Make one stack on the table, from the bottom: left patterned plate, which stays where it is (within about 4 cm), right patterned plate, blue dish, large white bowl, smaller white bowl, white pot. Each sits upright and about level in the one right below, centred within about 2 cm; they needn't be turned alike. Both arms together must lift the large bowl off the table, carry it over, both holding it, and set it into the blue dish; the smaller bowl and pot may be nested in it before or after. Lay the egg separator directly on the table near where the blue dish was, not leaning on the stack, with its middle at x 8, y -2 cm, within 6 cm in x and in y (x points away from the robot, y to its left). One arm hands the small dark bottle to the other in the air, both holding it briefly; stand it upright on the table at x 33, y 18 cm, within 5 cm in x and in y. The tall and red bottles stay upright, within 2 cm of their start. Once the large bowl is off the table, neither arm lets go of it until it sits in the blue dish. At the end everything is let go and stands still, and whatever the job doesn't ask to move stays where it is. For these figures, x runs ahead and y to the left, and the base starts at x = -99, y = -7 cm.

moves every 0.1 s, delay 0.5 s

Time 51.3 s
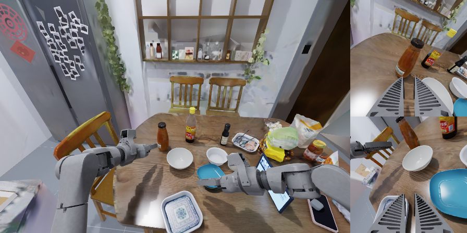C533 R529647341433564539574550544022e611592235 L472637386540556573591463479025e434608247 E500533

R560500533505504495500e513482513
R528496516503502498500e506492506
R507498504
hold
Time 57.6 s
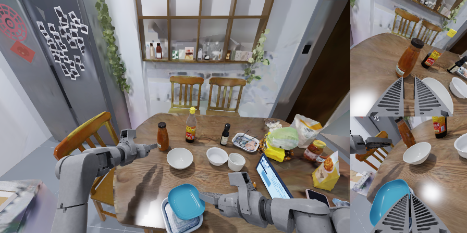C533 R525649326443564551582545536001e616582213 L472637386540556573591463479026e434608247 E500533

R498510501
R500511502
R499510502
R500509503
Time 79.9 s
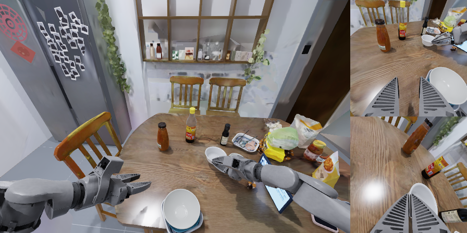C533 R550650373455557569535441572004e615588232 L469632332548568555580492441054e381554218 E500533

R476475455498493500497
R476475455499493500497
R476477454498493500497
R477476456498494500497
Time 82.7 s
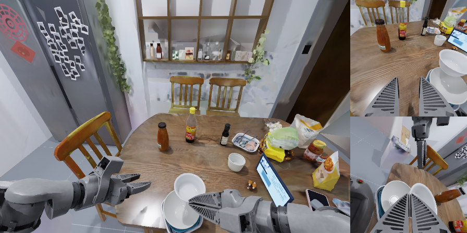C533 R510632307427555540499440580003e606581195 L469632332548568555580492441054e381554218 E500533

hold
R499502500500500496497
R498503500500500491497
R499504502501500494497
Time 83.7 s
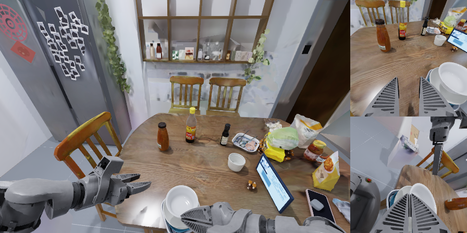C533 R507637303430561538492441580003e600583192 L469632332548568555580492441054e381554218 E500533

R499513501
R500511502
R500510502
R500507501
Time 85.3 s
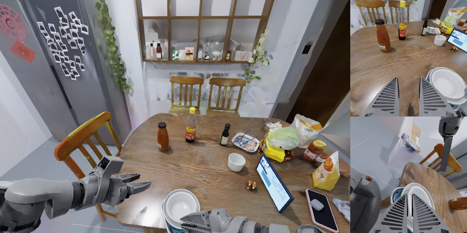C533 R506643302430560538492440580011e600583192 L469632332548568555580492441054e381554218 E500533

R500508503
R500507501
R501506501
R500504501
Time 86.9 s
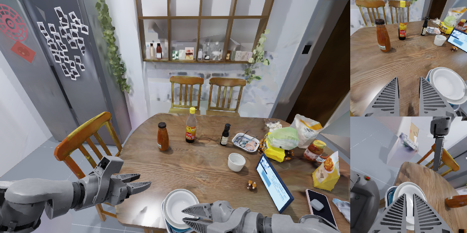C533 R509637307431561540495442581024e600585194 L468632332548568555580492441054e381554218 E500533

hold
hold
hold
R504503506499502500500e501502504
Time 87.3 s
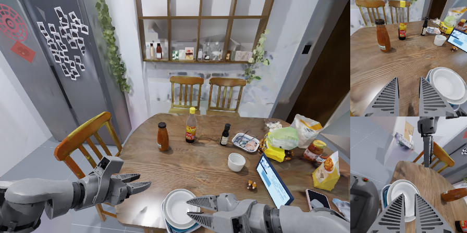C533 R512634310432561541499443582025e599586194 L468632332548568555580492441054e381554218 E500533

R516509522497507501500e504507513
R533517544493513502500e506513526
R552522565490520502500e509518539
R567522579489525503500e511518549
R578518585488528504500e512515554
R585512585487529505500e513511559
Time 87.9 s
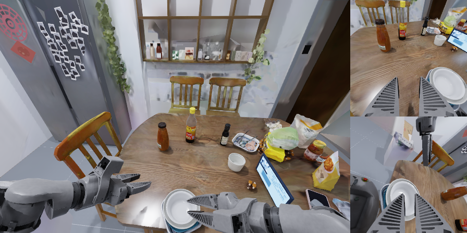C533 R514635313433561542503446584025e600588198 L469632332548568555580492441054e381554218 E500533

R585504579488529506500e512506558
R579496568489527507500e511501553
R566492553491523507500e510497546
R550489539493518506500e508496536
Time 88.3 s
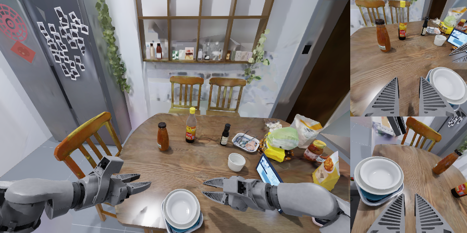C533 R538645339444566551534463586025e604593213 L469632332548568555580492441054e381554218 E500533

R531491523496511504500e505497522
R514495511499504501500e502498510
R505499504
R502500502
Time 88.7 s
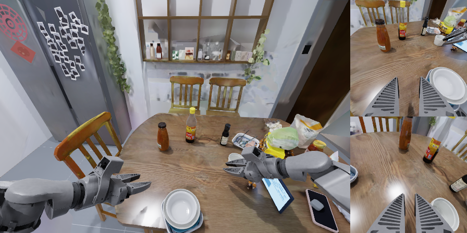C533 R568646365457570557567483572025e608595232 L469632332548568555580492441054e381554218 E500533

hold
hold
hold
hold
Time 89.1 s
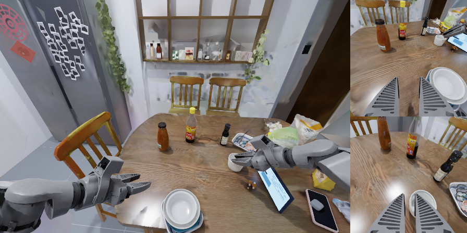C533 R576644370460571558574488566025e609594239 L469632332548568555580492441054e381554218 E500533

hold
R501504501
R501509502
R501510503
R501510504
R502510504
R501510503
R501510503
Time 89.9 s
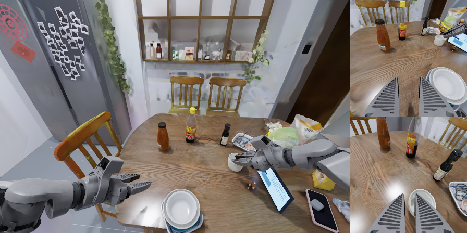C533 R576646370460571558574488567025e609594239 L469632332548568555580492441054e381554218 E500533

R501510503
R501509503
R501508502
R501505502
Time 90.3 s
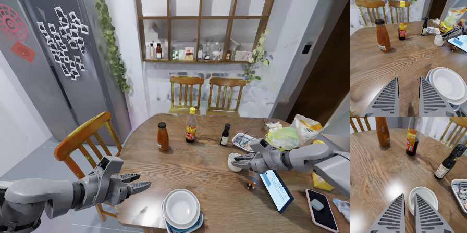C533 R577650371460571558574488567025e608595239 L469632332548568555580492441054e381554218 E500533

R501504502
R500502502501501500475
R500500502501501500475
R500500501500500500491
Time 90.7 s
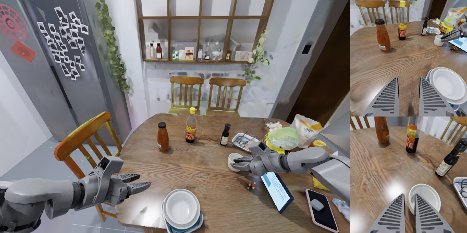C533 R577654371460571558574488567025e607595239 L469632332548568555580492441054e381554218 E500533

R500500500500500500493
R500500500500500500494
R500500500500500500494
R500496499
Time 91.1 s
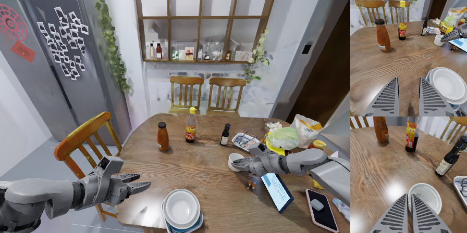C533 R577655372460571558574487566007e607596239 L469632332548568555580492441054e381554218 E500533

R499492499
R498484498500498500494
R495478496500495500494
R492471492500493500494
R488466489500492500494
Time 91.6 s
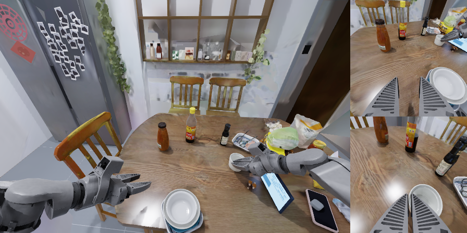C533 R577655372460571558574487566007e607595239 L469632332548568555580492441054e381554218 E500533

R481462482500492500494
R476460477500492500494
R471463472499491500494
R470465471499491500494
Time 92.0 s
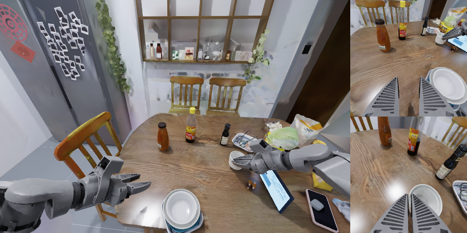C533 R575647370457571556570487570007e610593240 L469632332548568555580492441054e381554218 E500533

R469467471500492500494
R468468470500492500494
R469473470499492500494
R472475473500492500494
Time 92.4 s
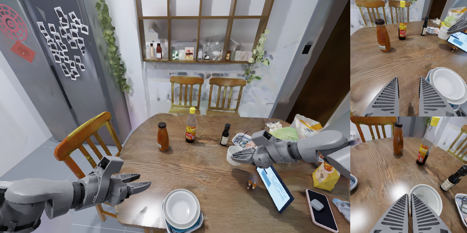C533 R566631362451571551561487578007e615589240 L469632332548568555580492441054e381554218 E500533

R479480480500493500494
R484485486500494500494e508489504
R492491494500497500494e507491503
R499497499
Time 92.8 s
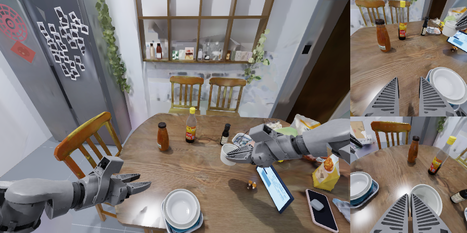C533 R554618350445571544552487584007e618586240 L469632332548568555580492441054e381554218 E500533

hold
hold
hold
R500498501
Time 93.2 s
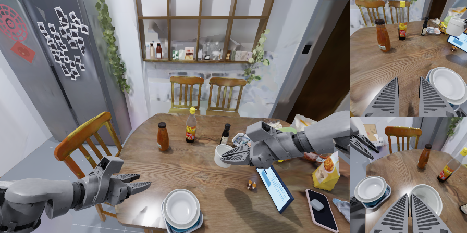C533 R547613344442571540546488588007e620583241 L469632332548568555580492441054e381554218 E500533

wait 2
R494503497500498500494e499501500
R478514488500492499494e497503499
R457526474500486499494e495507499
R443531461500481500494e493509498
R436531450500478500494e493509498
R435528443500477501494e493509499
R443521442500478502494e494507498
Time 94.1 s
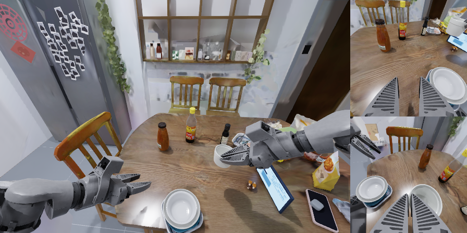C533 R543615342441571537542488590007e619583240 L469632332548568555580492441054e381554218 E500533

R456513451501483503494e495505497
R473506469501489502494e497503498
R490503488500495501494e499501500
R498500499
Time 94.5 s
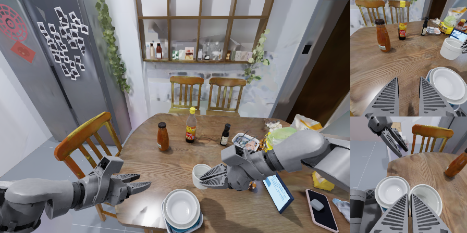C533 R518629322432572517513490599007e617586239 L468632332548568555580492441054e381554218 E500533

hold
hold
R500501498
R500501498
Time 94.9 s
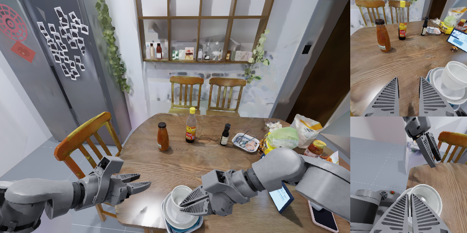C533 R505633308428569505497490599007e616588238 L468632332548568555580492441054e381554218 E500533

hold
hold
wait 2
R500505500501501498494
R501510501502501496494
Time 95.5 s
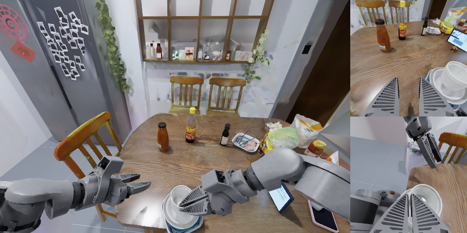C533 R505633308428569505497490599007e616588239 L468632332548568555580492441054e381554218 E500533

R501511503502501497494
R501511504
R501512503
R501513501
R501514501
R501514501
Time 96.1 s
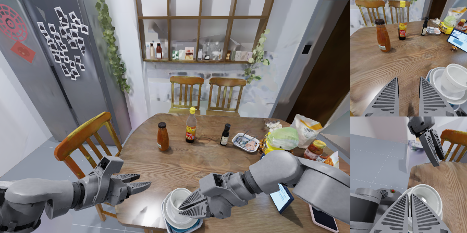C533 R505636307430572506496489599007e616588238 L468632332548568555580492441054e381554218 E500533

R500512501
R500510501
R500507501
R500505502
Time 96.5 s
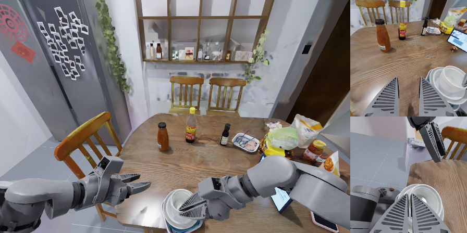C533 R505641308431572506497488599007e615588237 L468632332548568555580492441054e381554218 E500533

R500503502500500500514
R500501502500500500510
R500497502500500500508
R500494501
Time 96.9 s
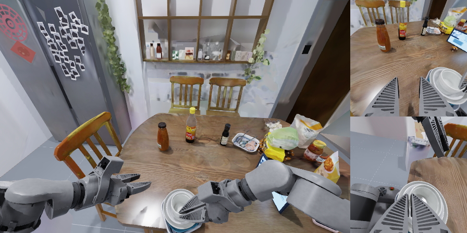C533 R505645308431572506497488599007e615589236 L468632332548568555580492441054e381554218 E500533

R500490500
R501487500
R502485501500500500540
R504483503500500500540
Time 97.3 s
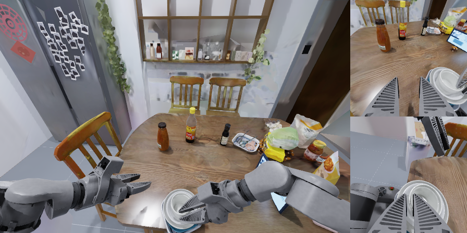C533 R505645308431572506496488599016e615589236 L468632332548568555580492441054e381554218 E500533

R508481510500504500538
R512479515500507501519
R514481516500508501509e505494498
R514483517499508501500e504495499
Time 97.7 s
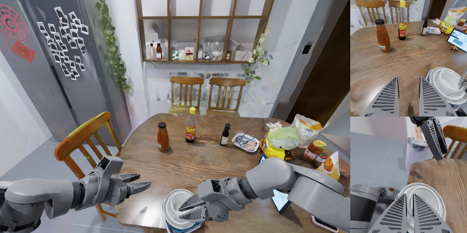C533 R505640308430571506496488599034e615588237 L468632332548568555580492441054e381554218 E500533

R513487515499507501500
R510490512500506501500
R505496505499503501500
hold
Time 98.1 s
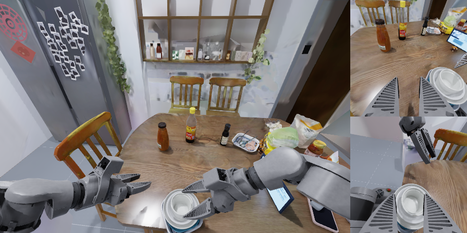C533 R509632313430570511504487599070e616587238 L468632332548568555580492441054e381554218 E500533

hold
hold
hold
R501500506500502500500e499501500
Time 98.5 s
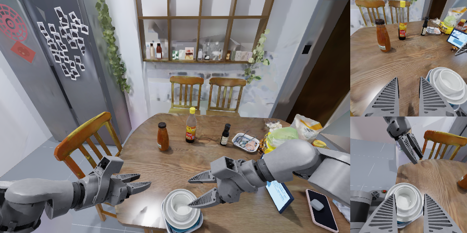C533 R513627318430570517511487599071e617586238 L468632332548568555580492441054e381554218 E500533

R504500522501507502500e498502502
R509500545502513504500e496504505
R517501566502518505500e494507509
R526500582503522507500e491509513
R538501593503526507500e490509515
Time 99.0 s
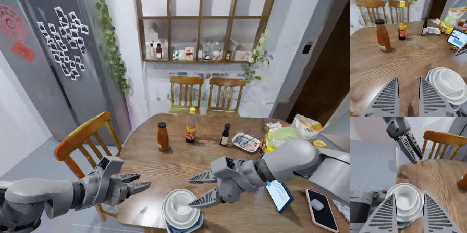C533 R514627319430570517512488599071e616587238 L468632332548568555580492441054e381554218 E500533

R548503597503529508500e489509518
R559506598502532507500e488509520
R567510591501532507500e487509521
R573514581500531506500e487508522
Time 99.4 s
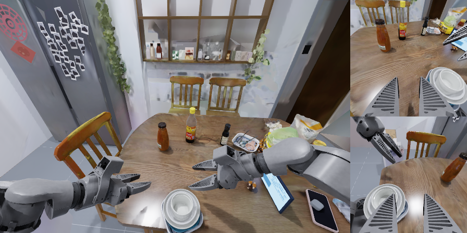C533 R521628343432564535536487592071e614589241 L469632332548568555580492441054e381554218 E500533

R575518569499530505500e487506522
R572520556498528504500e488505521
R565520543497525503500e489503520
R553518531497520502500e491502517
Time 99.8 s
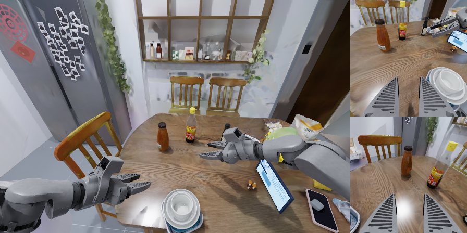C533 R544631381448556564573491568071e610592248 L469632332548568555580492441054e381554218 E500533

R539515520498515501500e493501513
R524510511498509501500e495501508
R509503505499503501500e498500504
R502499502
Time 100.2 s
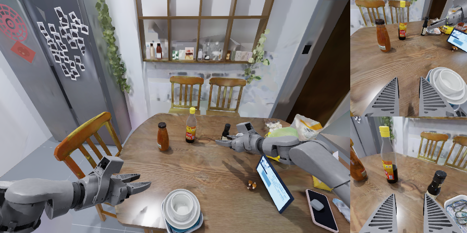C533 R574640403473556578594498534071e606595255 L469632332548568555580492441054e381554218 E500533

hold
hold
hold
R500502504
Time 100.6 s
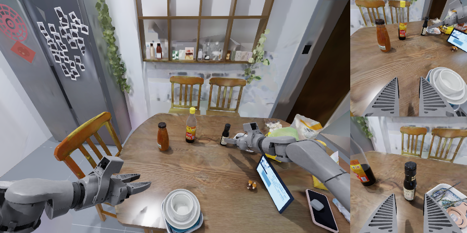C533 R585645409484558580598500520071e603595259 L469632332548568555580492441054e381554218 E500533

R499504507
R498506508
R499504510
R498504511
R498504511
R498505511
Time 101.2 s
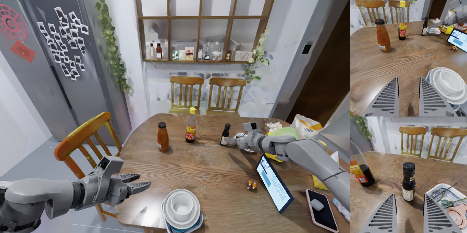C533 R584646409483559579598501520071e603595260 L469632332548568555580492441054e381554218 E500533

R498505512
R497505512
R497505513
R497506513
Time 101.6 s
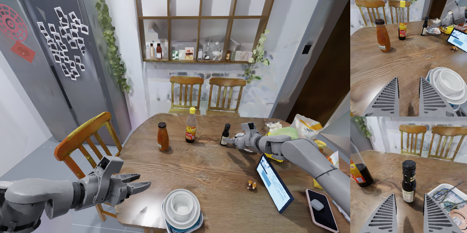C533 R584648413483559579598501520071e601595263 L469632332548568555580492441054e381554218 E500533

R498506513
R498506513
R497506513
R497504511
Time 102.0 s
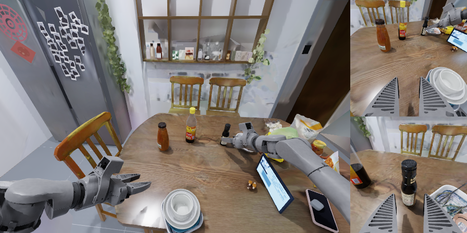C533 R583651417484559579598501520071e599595267 L469632332548568555580492441054e381554218 E500533

R498503510
R499502507
R499502505
R499501503501500499460
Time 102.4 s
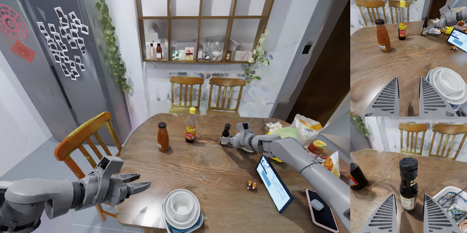C533 R582654421484559579598501520071e596595271 L469632332548568555580492441054e381554218 E500533

R499500502501500499460
R499500501501500499460
R499500501501500499460
R500500501500500499460
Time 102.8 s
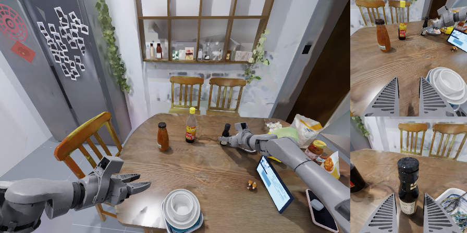C533 R582656424484559579598501520071e594595273 L469632332548568555580492441054e381554218 E500533

R500500500500500500460
R498497499
R497494499
R492489496
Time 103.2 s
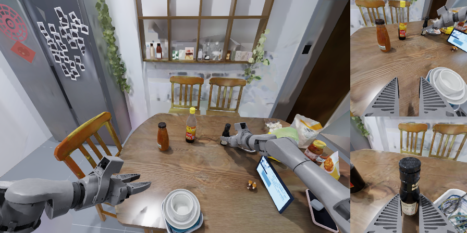C533 R581656424484558580598500520044e594595273 L469632332548568555580492441054e381554218 E500533

R488485494
R480481490502496498490
R476479487503493496490
R470476484504492495490
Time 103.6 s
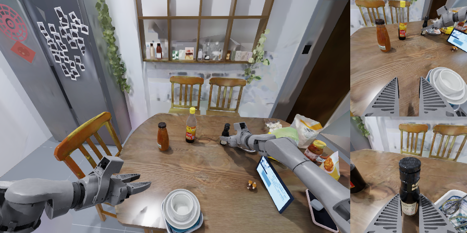C533 R580655424484558580598500520044e594595273 L469632332548568555580492441054e381554218 E500533

R465474482504492495490
R462473481504491495490
R462474481503491494490
R463473481504492494490
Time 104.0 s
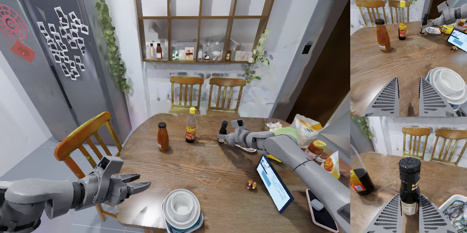C533 R572646421481556581597497525044e595596270 L469632332548568555580492441054e381554218 E500533

R463472482504492494490
R462473482504491495490
R462472483504491495490
R466472486505492494490
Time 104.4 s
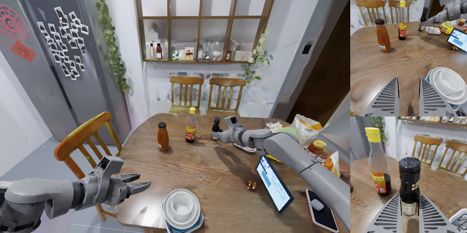C533 R557635414475553581593488536044e598596266 L469632332548568555580492441054e381554218 E500533

R469474488505492494490
R477479492505493495490
R483483494504494496490
R492491497502497498490
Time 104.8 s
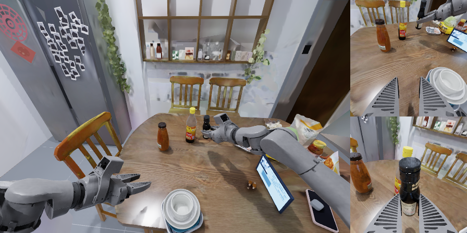C533 R541624407469551580586480546044e600595266 L469632332548568555580492441054e381554218 E500533

R499495500
R502499501
R502499501
R502499501
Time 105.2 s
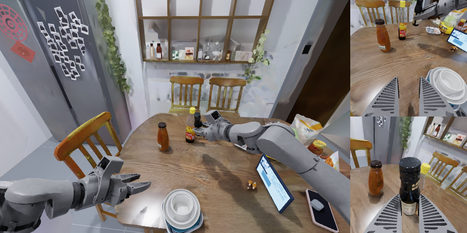C533 R530617402464548580580471553044e601594267 L469632332548568555580492441054e381554218 E500533

R502499501
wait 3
L500500502e500501501
L501499506501499499500e501505504
L503497513501498498500e502510506
L504493522502496497500e503516510
L506489529503495496500e504520514
L509487534504495496500e505523518
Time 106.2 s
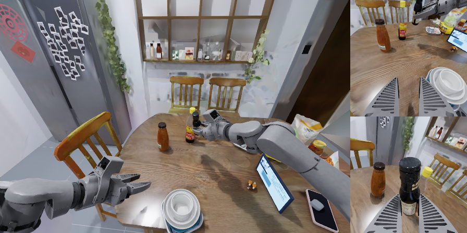C533 R530616402464548580579470554043e602593267 L469631333548568556580492441054e381555219 E500533

L512484538504495495500e506525524
L516479542505495494500e507526529
L520475545505496494500e509526534
L525472545505498495500e510524541
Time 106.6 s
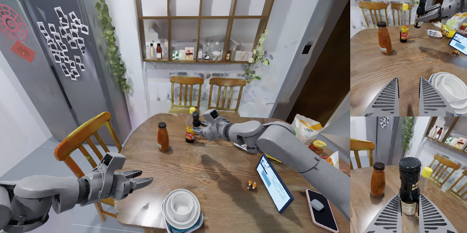C533 R530616402464548580579470554043e602593267 L471630339548565559582489444054e382560223 E500533

L529468546505499496500e511521546
L532464544506499496500e512516550
L535461542506500497500e512510551
L537460538506502498500e513505554
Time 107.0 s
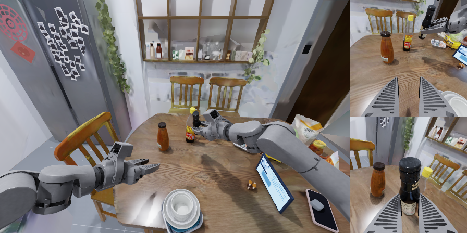C533 R530616402464548580579470554043e602593267 L478625353550559564584485448054e385570233 E500533

L537458536506503500500e514499555
L536460531506503501500e514493554
L534460528506504502500e514488551
L532462524506504503500e514484547
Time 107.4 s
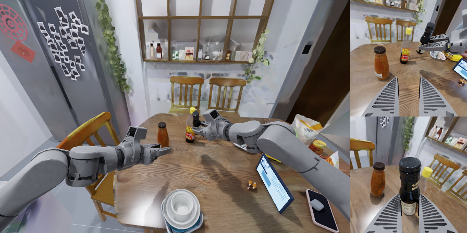C533 R530616402464548580579470554043e602593267 L492616367552553567584483448054e390576252 E500533

L528465520506503504500e513482542
L524468516506503505500e512481537
L519473513505503505500e510481531
L515478510504502504500e508483524
